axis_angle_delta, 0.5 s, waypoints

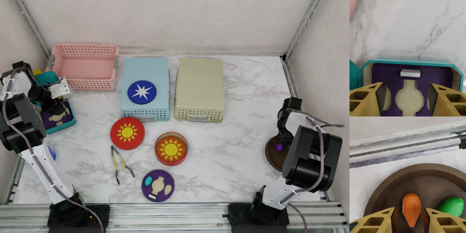R 239 -480 52, -3 -50 -86, -99 15 -5, 27. L 419 433 69, 23 -30 -92, -89 -44 -8, 43. Camera -170 -2 969, 51 -2 -86, -1 -100 1

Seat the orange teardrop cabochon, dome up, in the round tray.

right position: -0.2 -0.4 -0.8; rotation: 0.92 -0.39 0.07 18.0; gripper: 2.7
left position: 0.0 0.0 0.0; gripper: 4.2
